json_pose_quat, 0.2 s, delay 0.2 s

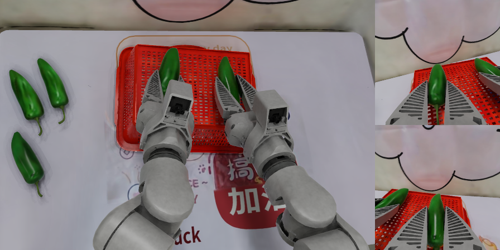R 566 -126 135, 84 2 -54, 2 -100 -1, 38. L 589 4 128, 78 -21 -58, -33 -94 -9, 40. Camera 328 129 799, 23 -21 -95, -17 -97 18
{"right": {"position": [0.566, -0.126, 0.135], "rotation": [0.007, -0.877, -0.008, -0.481], "gripper": 0.038}, "left": {"position": [0.589, 0.004, 0.128], "rotation": [0.035, 0.874, -0.168, 0.454], "gripper": 0.040}}

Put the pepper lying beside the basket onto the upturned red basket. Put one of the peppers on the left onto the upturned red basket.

{"right": {"position": [0.570, -0.122, 0.128], "rotation": [0.004, -0.897, -0.004, -0.442], "gripper": 0.034}, "left": {"position": [0.589, 0.001, 0.129], "rotation": [0.038, 0.877, -0.168, 0.449], "gripper": 0.037}}
